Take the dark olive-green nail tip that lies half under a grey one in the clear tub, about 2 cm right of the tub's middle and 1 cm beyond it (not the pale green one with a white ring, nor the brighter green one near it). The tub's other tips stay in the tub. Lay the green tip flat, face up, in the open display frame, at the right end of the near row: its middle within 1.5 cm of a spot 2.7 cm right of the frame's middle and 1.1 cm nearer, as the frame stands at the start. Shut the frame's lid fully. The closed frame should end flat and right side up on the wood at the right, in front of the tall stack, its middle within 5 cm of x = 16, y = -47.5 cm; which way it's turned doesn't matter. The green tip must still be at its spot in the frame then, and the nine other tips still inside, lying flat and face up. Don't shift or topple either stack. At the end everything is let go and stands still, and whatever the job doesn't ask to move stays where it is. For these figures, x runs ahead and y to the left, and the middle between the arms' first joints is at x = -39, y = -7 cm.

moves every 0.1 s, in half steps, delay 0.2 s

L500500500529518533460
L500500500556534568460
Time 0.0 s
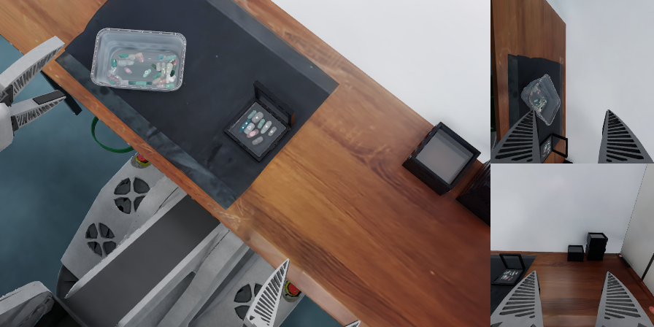C576 R528724269564536568574495433118e419686139 L428725348562533571520406526119e330686216

L508498493568544581460e407478567
L509496492568546581460e404472578
L509496492568546581460
L509498492567544580460
L511500491567544580474
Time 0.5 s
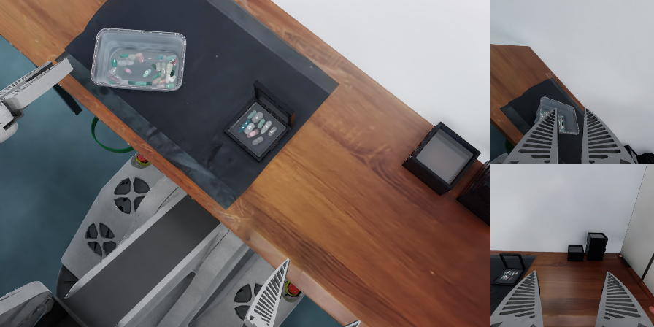C576 R528724269564536568574495433118e419686139 L425727350562535570571437470035e316682228

L512500490567546580491
L511500488566546583500
L509504489566544583500
L519504497536530556500
L527506503506516532500
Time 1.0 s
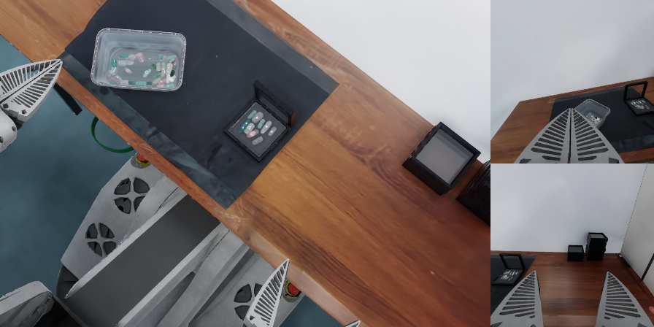C576 R528724269564536568574495433118e419686139 L423725353561538570566526429000e301674251

L527498516499508520500
L524494519500506516500
L524492519499506517500
L525492520497508518500
L528488526501508520500
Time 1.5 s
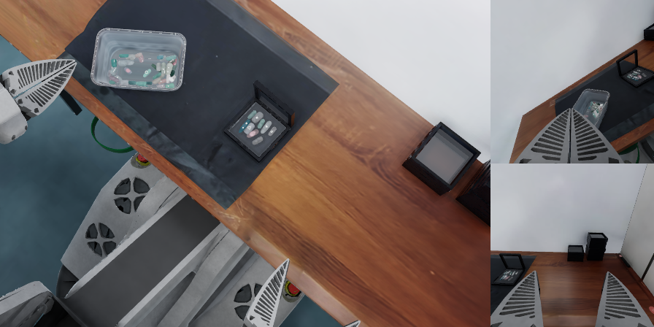C576 R528724269564536568574495433118e419686139 L428726355558549565546546424000e302681273

L522486526503506516500
L521482530503506516500
L521492530500508518500
L522496534498510525500e552390658
L514490535501506523500e544388631
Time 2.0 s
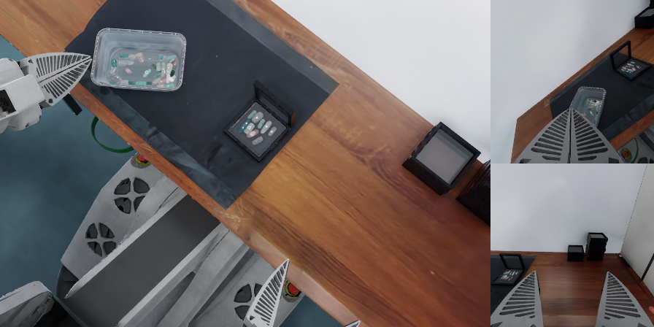C576 R528724269564536568574495433118e419686139 L433727357555559559535548420000e312685299

L515486542501508523500e549356621
L518486545501510526500e552332600
L521492540500510524500
L513486531503506513500
L515486529502506511500
